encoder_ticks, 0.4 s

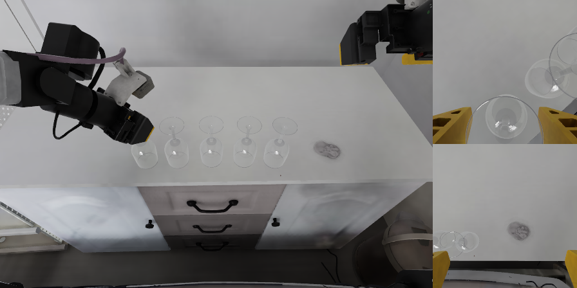R joints 0 77 80 -58 0 -1, 340 -280 293, 57 1 -82, 1 -100 0, 93. L joints -12 89 52 -21 17 23, 353 157 129, 44 -38 -81, -64 -77 1, 53. Camera -13 -2 505, 63 -2 -77, -2 -100 1
2046,2927,2959,1383,2048,2042,93,1910,3055,2637,1810,2236,2309,53

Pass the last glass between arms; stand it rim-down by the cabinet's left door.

2046,2924,2951,1383,2049,2049,94,1908,3059,2635,1805,2230,2307,46
